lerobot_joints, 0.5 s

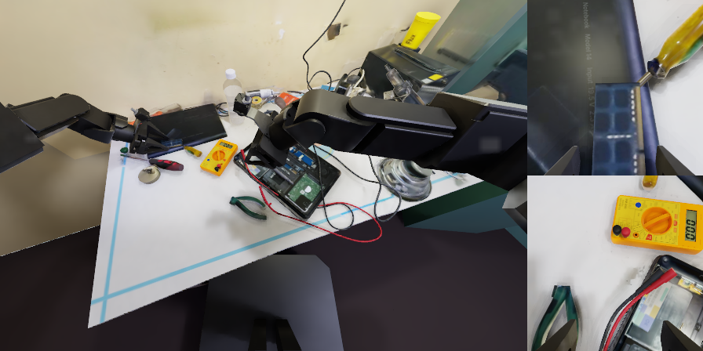R joints -63 27 81 -116 -67 -12 56, 464 54 156, 16 63 -76, 96 -28 -2, 49. L joints 65 -51 -86 45 22 -63 24, 608 374 26, 23 -66 -71, -96 -27 -6, 45. Torso joints 100. Base. Camera 220 26 470, 50 1 -86, 0 -100 -1
{"right_j1.pos": -63.2, "right_j2.pos": 27.0, "right_j3.pos": 81.2, "right_j4.pos": -115.9, "right_j5.pos": -66.8, "right_j6.pos": -11.9, "right_j7.pos": 56.1, "right_grip.pos": 49, "left_j1.pos": 65.0, "left_j2.pos": -50.7, "left_j3.pos": -86.0, "left_j4.pos": 45.4, "left_j5.pos": 22.1, "left_j6.pos": -62.7, "left_j7.pos": 23.7, "left_grip.pos": 45, "t1.pos": 100.0, "forward.pos": 0.0, "left.pos": 0.0, "turn_left.pos": 0.0}

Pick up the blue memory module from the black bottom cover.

{"right_j1.pos": -63.2, "right_j2.pos": 25.8, "right_j3.pos": 80.2, "right_j4.pos": -114.0, "right_j5.pos": -66.7, "right_j6.pos": -6.3, "right_j7.pos": 54.2, "right_grip.pos": 50, "left_j1.pos": 64.7, "left_j2.pos": -50.2, "left_j3.pos": -86.3, "left_j4.pos": 44.8, "left_j5.pos": 21.7, "left_j6.pos": -62.5, "left_j7.pos": 23.3, "left_grip.pos": 46, "t1.pos": 100.0, "forward.pos": 0.0, "left.pos": 0.0, "turn_left.pos": 0.0}
